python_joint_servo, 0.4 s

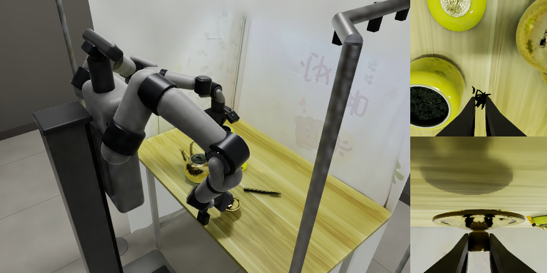R joints -55 57 -121 -108 -107 36 -44, 310 -184 60, 74 5 -67, -6 100 0, 18. L joints -47 34 -56 -104 -26 57 -82, 467 98 164, -3 -4 -100, -100 -7 4, 9. Camera -281 -845 945, 48 67 -56, 81 -59 0
right.servo_j([-0.961, 1.000, -2.106, -1.881, -1.874, 0.637, -0.774])
right.gripper.move(0.018)
left.servo_j([-0.825, 0.598, -0.986, -1.821, -0.449, 1.003, -1.438])
left.gripper.move(0.009)

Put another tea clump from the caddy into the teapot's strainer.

right.gripper.move(0.000)
left.servo_j([-1.109, 0.733, -1.324, -2.164, -0.464, 0.982, -1.473])
left.gripper.move(0.004)
